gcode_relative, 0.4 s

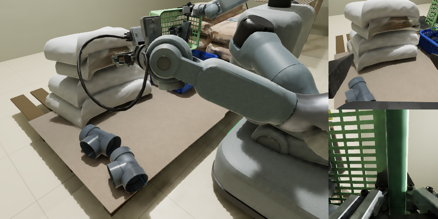R 772 -416 532, 100 -6 -5, 5 -1 100, 9. L 296 448 525, 88 -36 -29, -38 -93 0, 101. Camera -207 848 756, 54 -61 -58, -75 -66 0

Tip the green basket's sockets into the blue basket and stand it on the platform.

T1 G91 G1 X-48.2 Y10.4 Z-5.5 A-2.2 B-12.1 C-1.5 S0.0
